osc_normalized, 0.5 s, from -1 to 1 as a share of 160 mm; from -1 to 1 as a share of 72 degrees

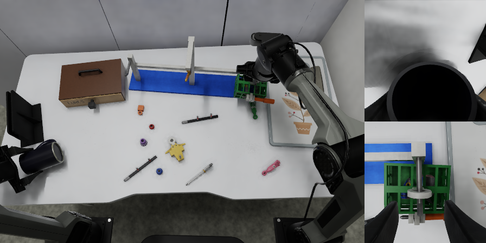R 434 -202 181, 37 -5 -93, -12 -99 1, 45. L 213 512 49, 52 -33 -79, 84 36 40, 71. Camera 3 -5 844, 40 4 -92, 0 -100 -4

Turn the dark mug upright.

[0.000, 0.000, 0.000, 0.000, 0.000, 0.000, 0.07, -0.130, -0.183, 0.606, 0.343, 0.066, -0.028, 0.40]
